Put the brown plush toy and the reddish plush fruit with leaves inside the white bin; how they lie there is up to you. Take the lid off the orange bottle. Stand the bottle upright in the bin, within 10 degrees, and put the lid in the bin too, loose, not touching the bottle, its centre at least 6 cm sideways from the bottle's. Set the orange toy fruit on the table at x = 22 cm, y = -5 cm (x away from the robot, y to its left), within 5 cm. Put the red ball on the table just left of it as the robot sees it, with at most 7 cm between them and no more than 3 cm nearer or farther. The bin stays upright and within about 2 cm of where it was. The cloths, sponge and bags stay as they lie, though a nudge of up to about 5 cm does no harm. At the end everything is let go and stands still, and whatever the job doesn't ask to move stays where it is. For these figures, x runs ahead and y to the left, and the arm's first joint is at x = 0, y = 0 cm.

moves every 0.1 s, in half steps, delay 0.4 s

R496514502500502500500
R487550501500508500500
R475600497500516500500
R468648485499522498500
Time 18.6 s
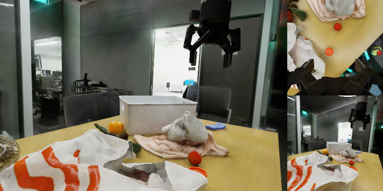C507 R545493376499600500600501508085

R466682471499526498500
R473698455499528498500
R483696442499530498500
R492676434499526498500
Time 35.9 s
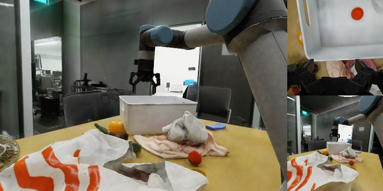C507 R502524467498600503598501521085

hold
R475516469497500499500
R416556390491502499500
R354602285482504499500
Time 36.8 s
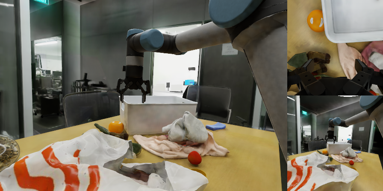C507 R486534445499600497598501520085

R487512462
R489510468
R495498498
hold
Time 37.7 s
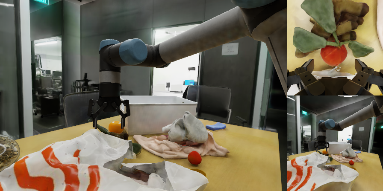C507 R472549409503599488598500519085

R497510499
R493522499
R495532498
R498536496
R502538495
R502538495
R502532495
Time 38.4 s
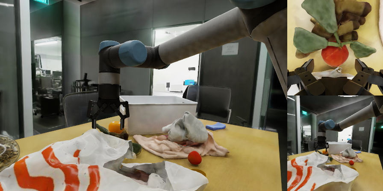C507 R471551408502599488598500518085

R502532495
R502534495
R501538493
R501538493
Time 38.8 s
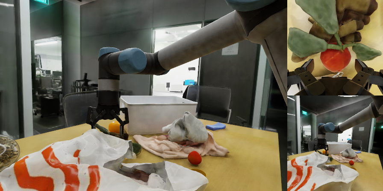C507 R471557408502599489598500518085

R501532493
R500524496
R501518497
R501514497497500499460
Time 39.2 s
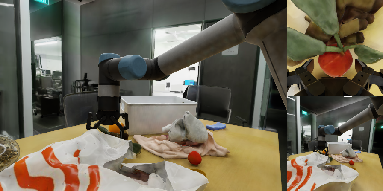C507 R471561407502599489598500518085

R503510497497500499460
R501506497497500499460
R502504499499500498460
R502504499499500498460
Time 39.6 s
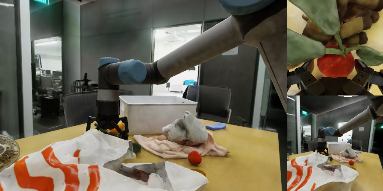C507 R471565407502599488598500518083

R503502501499500498460
R503488503
R502474504
R509446522503500501490
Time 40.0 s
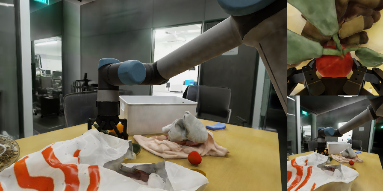C507 R471565407502599488598500518067

R515424541
R528408569508500503490
R535408581510500503490
R544410592510500503490
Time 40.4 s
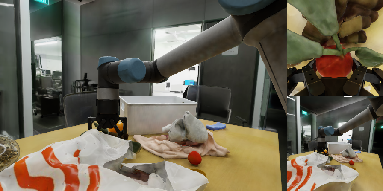C507 R471563407502599487598500518067

R546412596510500503490
R547414600510500503490
R549418599510500503490
R549418599509500501490
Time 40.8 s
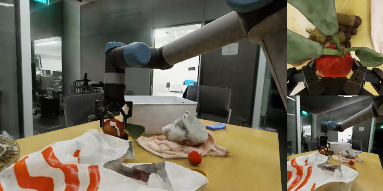C507 R474550416501600490598501518067

R549422599509500501490
R550426601509500501490
R552428602510502503490
R549434594510502503490
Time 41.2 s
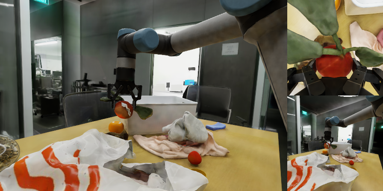C507 R483534435498600496598502518067

R544440588509500501490
R528464553
R515486526
R505500502
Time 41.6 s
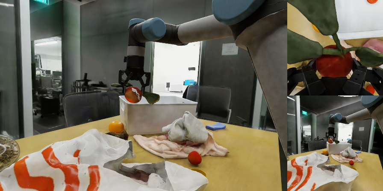C507 R491520452496600501598503518067

R505500502
R505500502
R505500502
R503498503
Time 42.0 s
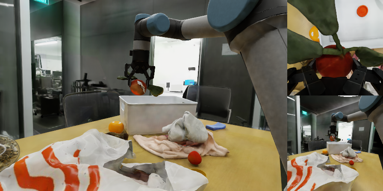C507 R495514461496600504598503519067

hold
hold
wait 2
R523512557503500503490
R576532659510500504490
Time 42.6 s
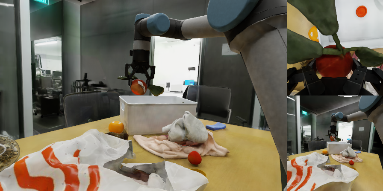C507 R495514461496600504598503519067

R601542701513500505490
R571530633510500503490
R523510540
hold
hold
